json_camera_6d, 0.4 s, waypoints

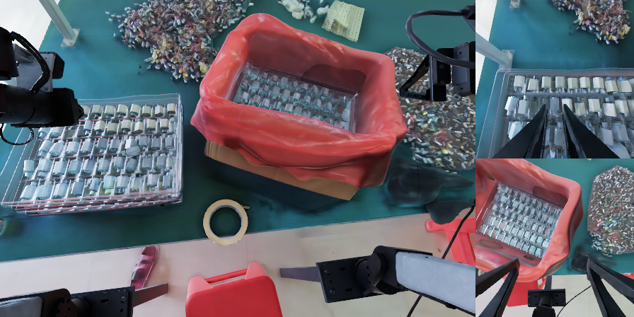R 326 -116 361, -10 -2 99, 99 -6 10, 98. L -360 -103 475, -12 -15 98, 99 -8 11, 25. Camera 550, 6 -45 -89
{"right": {"position": [0.326, -0.116, 0.361], "rotation": [-0.061, -0.998, -0.027, 0.993, -0.063, 0.099], "gripper": 0.098}, "left": {"position": [-0.360, -0.103, 0.475], "rotation": [-0.058, -0.986, -0.155, 0.991, -0.076, 0.112], "gripper": 0.025}}

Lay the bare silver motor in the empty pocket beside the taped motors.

{"done": true}
